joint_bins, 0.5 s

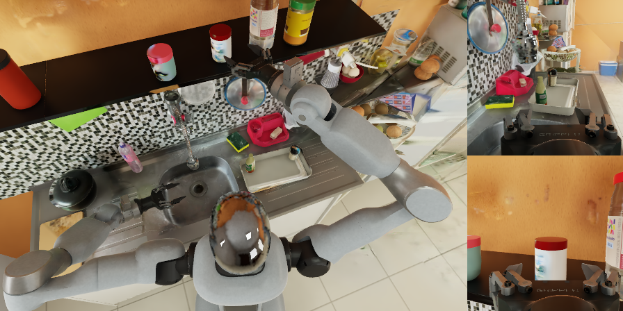R joints -85 -47 96 99 144 -23 18, 512 -23 741, 82 57 -3, 57 -82 0, 87. L joints 37 27 41 -121 -80 -34 45, 322 229 204, 44 -87 -22, -89 -46 0, 66. Camera -177 11 1243, 54 -1 -84, -5 -100 -2

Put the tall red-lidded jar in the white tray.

129 128 127 128 128 128 128 219 109 129 142 131 129 134 137 166
